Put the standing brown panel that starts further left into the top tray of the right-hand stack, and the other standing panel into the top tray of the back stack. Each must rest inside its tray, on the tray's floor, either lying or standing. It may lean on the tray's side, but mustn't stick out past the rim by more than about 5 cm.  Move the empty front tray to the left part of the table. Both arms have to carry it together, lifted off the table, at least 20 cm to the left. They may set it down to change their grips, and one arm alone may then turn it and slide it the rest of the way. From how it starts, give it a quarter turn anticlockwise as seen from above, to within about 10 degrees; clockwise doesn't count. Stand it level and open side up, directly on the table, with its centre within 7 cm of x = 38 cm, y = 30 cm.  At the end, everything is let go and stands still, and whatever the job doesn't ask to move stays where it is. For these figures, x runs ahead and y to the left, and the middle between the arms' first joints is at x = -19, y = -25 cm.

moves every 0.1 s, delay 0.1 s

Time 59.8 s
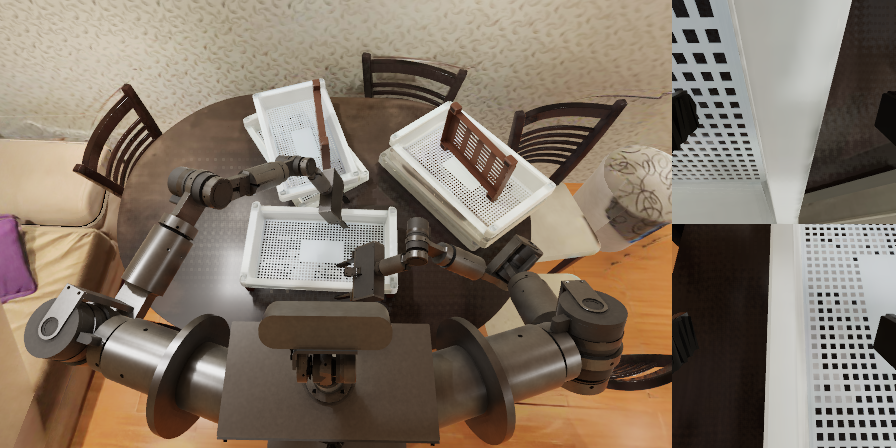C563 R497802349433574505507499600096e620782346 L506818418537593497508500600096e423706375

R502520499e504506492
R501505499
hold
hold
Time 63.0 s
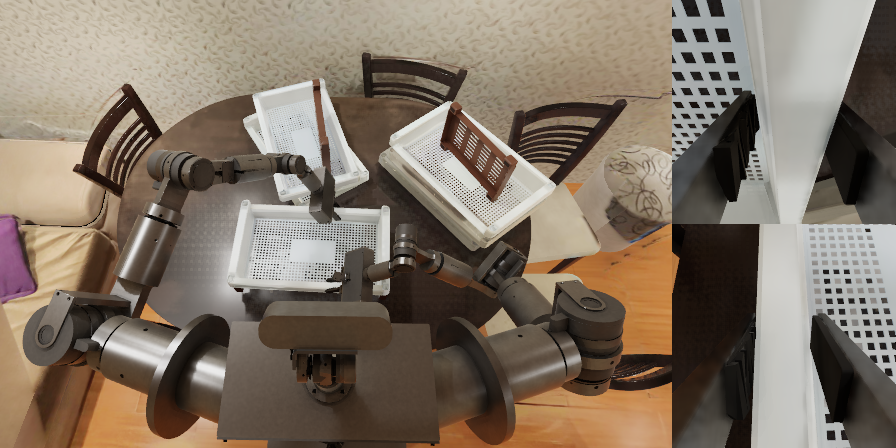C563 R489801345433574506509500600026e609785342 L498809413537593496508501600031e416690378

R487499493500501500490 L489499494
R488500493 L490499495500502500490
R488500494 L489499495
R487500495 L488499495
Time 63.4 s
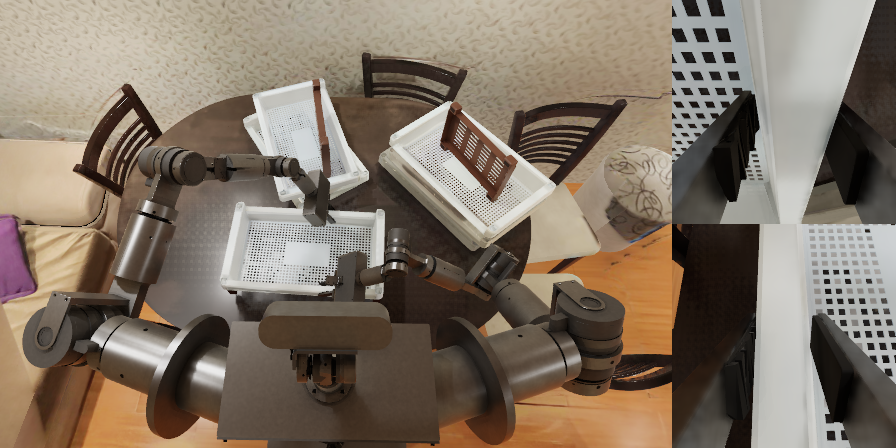C563 R483801342434574507510500599026e603785340 L493809410537593496509501600031e411687380

R487499494 L489499495
R487500494499501500490e486503490 L489499496501502500490
R487500494e486504489 L489500496
R487499494 L489500495
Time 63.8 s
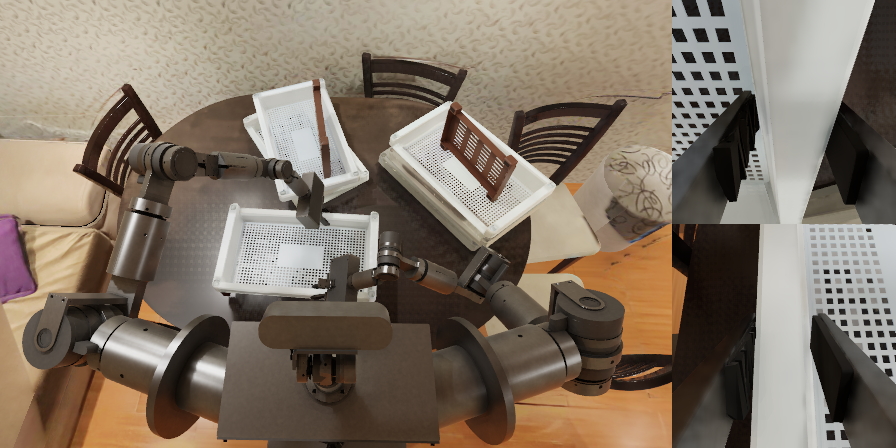C563 R477801340434575507511500599026e597785338 L488809407537593496510501599031e407684381

R488499495500501500490 L489499495
R488500495 L490499496
R487500495 L489500497500501500490
R487500496499501500490 L488500497
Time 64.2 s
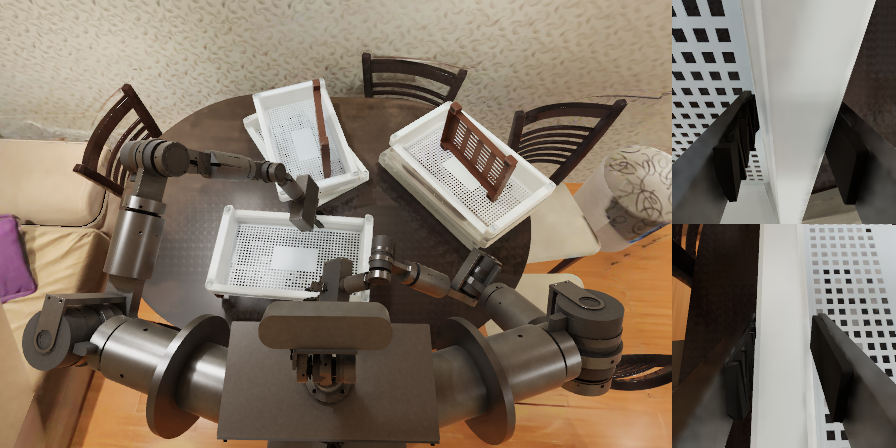C563 R472801338434575508512500599026e592785336 L484809406537593495511501599031e403682382

R487500496e488502490 L488499497500502499490
R487499496e487502489 L488499497
R487499496500501501490 L488500497
R486500496 L488499497
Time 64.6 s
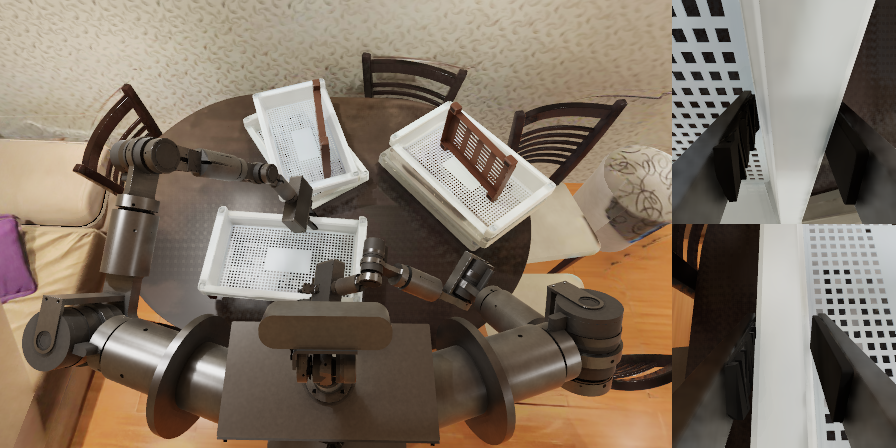C563 R467801337434574509513499599026e586785333 L478809404537593495512501599031e398681383

R487500496 L489499497
R488500496 L489500497501502500490
R487500497499501500490 L488500498
R486500498 L488499499
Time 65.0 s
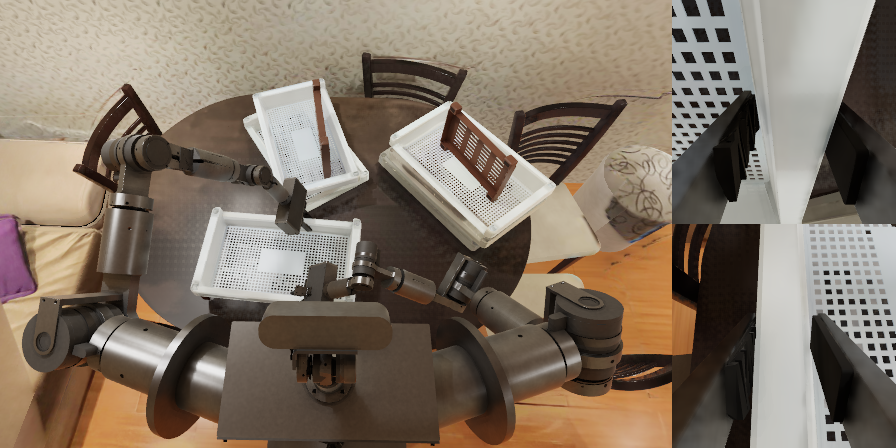C563 R461801335434574509513499599026e582784331 L473809403537593495513500599031e394679384

R486499498 L488499499
R487499499e487498491 L488500499
R486499499500501500490e486498490 L487500500500501500490
R486500498 L487500499
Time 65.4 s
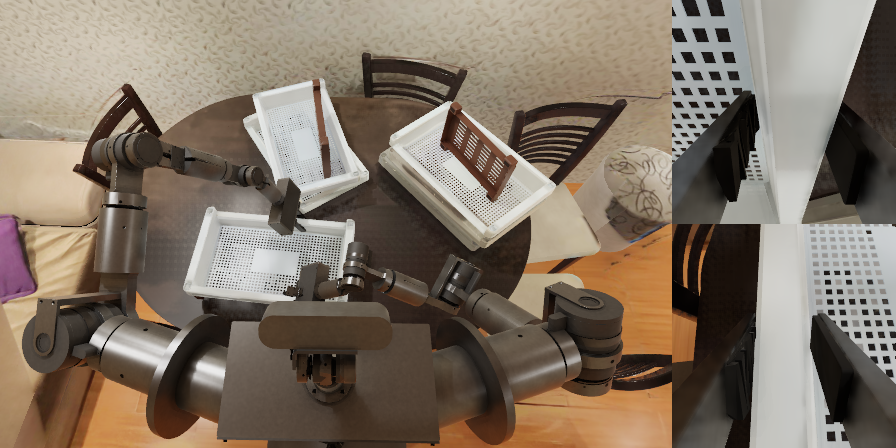C563 R455801335434574510514499599026e577783329 L468809402537593495514500599031e389678385

R486500498499501500490 L488500499
R486499498 L488499499500502500490
R492500499 L492499500
R493501500 L492500501
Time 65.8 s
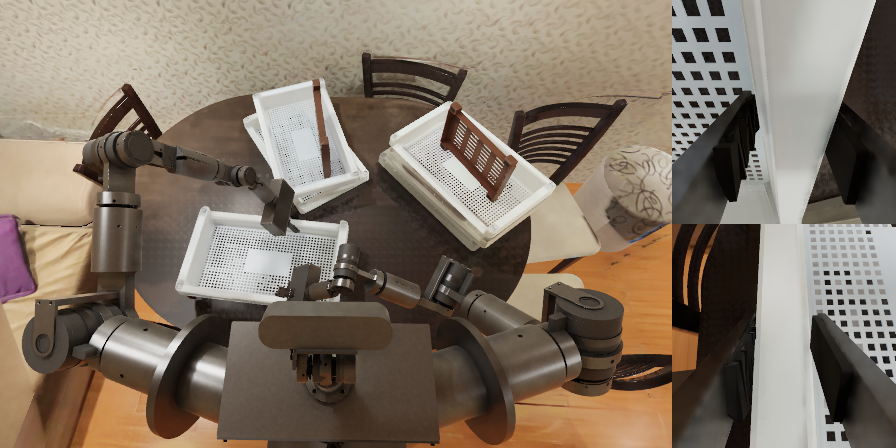C563 R449801335434574510515500599026e572781327 L463809402537593494515501599031e384678385

R488501501 L489501502
R486500501 L487500502
R487500501 L487500502
R487500501500501500490 L487500502
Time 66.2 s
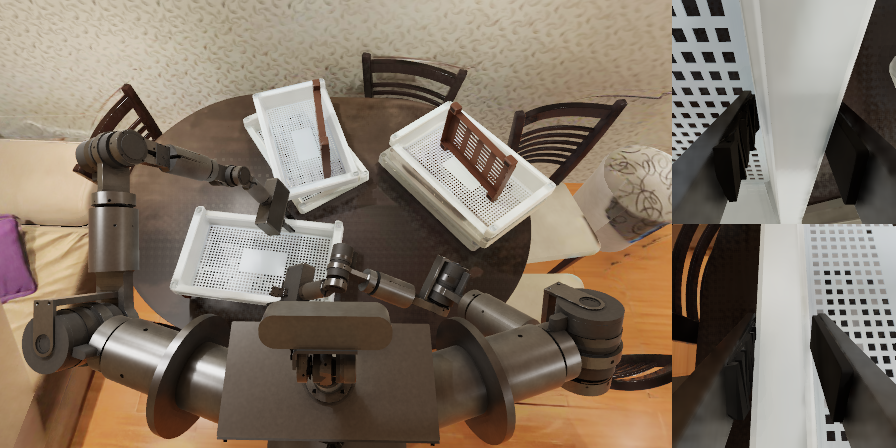C563 R445801335434574510515500599026e568779327 L458809402537593494515501599031e380677386

R487500501 L487500502
R487500500 L488500502
R488500500 L489500501
R492500500 L492500501
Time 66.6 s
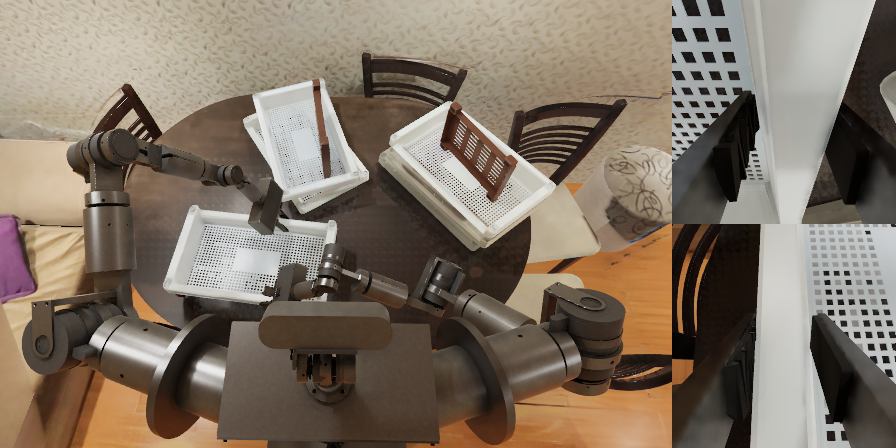C563 R438801336434574511516499599026e564777326 L453809403537593494516501599031e376678386

R495504501 L495503502
R496507501 L495506502
R496507500 L496507501
R497506500 L497507501
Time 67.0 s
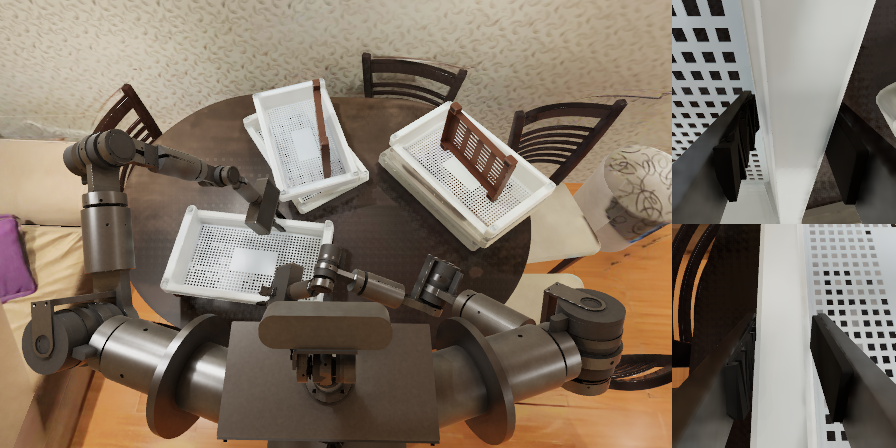C563 R437803337434574511516499599026e562776325 L451811404537593494516500599031e374678386

R498504500 L498504501
R499504500 L499504500
R500505500 L499505500
R500506500 L499505500
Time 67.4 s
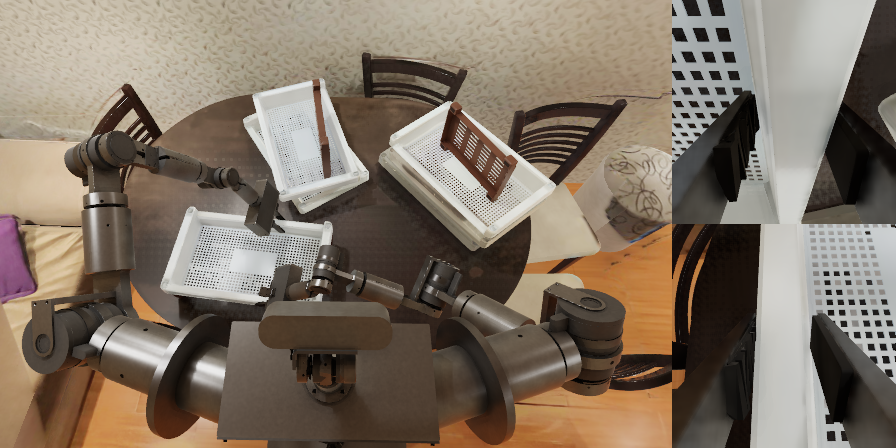C563 R436805337434574511516500599026e562776325 L450813404537593494515500599030e373681387

R500505500 L500504501
R501504500 L500504501
R501504500 L500504500
R500504500e499503494 L500503500
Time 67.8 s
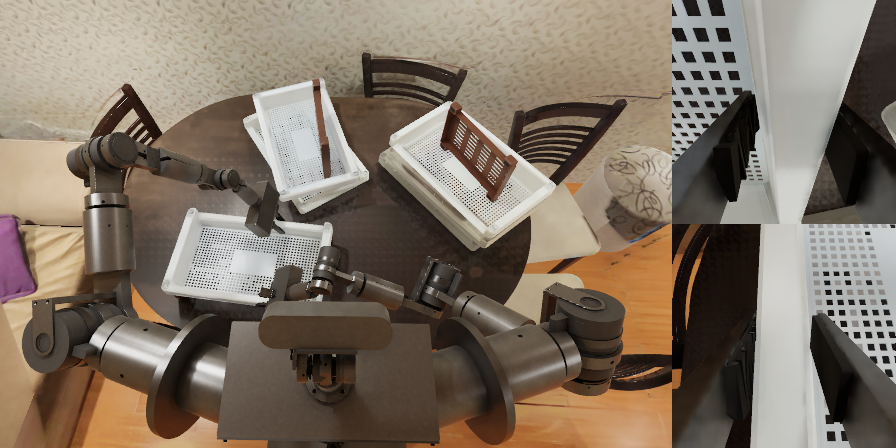C563 R436807337434574511516499599026e563777324 L450815404537593494515501599030e373682387

R500504500e499503494 L500503501
R500503499 L500503501
R500503500 L500502500
R500503500 L500502500
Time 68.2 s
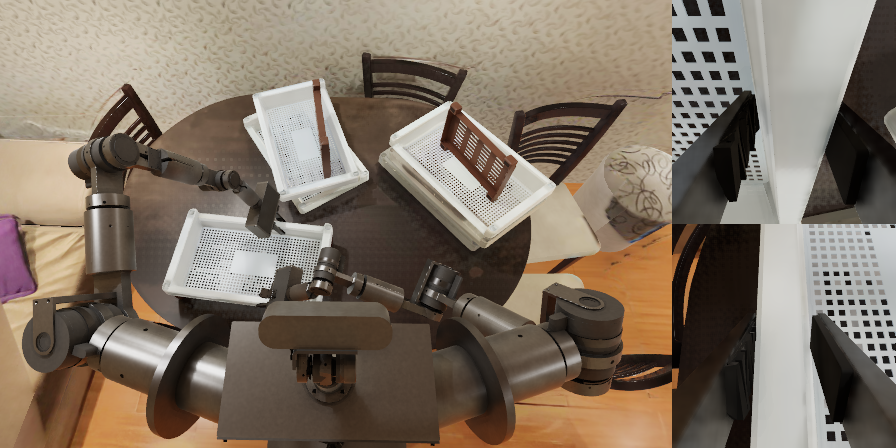C563 R436808337434574511516499599026e563778323 L450816404537593494515500599030e374683388

R500502500 L500502501
R500502500499500500517 L500502501500501500514
R501503500499500500517 L500502500500501500513
R501503500500500500509 L500502500500500500506
